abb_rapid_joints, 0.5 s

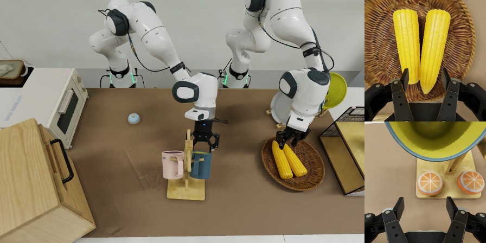R joints 42 36 -5 -89 -45 146 78, 660 80 74, 64 -5 -77, -7 -100 0, 73. L joints -24 11 28 -116 -5 139 -1, 634 460 100, 22 5 -97, 18 -98 -1, 57. Camera 1072 -31 892, -59 3 -81, 2 100 2
T_ROB_R: MoveAbsJ [42.4,36.1,-5.1,-89.0,-44.8,145.9,77.9], vmax, fine, tool0;
T_ROB_R: g_MoveTo 72.8;
T_ROB_L: MoveAbsJ [-24.3,11.3,28.1,-116.2,-5.4,138.7,-0.9], vmax, fine, tool0;
T_ROB_L: g_MoveTo 56.9;

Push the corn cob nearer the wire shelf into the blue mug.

T_ROB_R: MoveAbsJ [45.8,24.3,-5.4,-101.5,-47.2,142.5,80.6], vmax, fine, tool0;
T_ROB_R: g_MoveTo 73.4;
T_ROB_L: MoveAbsJ [-20.2,13.2,27.9,-115.7,-9.6,139.8,6.3], vmax, fine, tool0;
T_ROB_L: g_MoveTo 57.0;
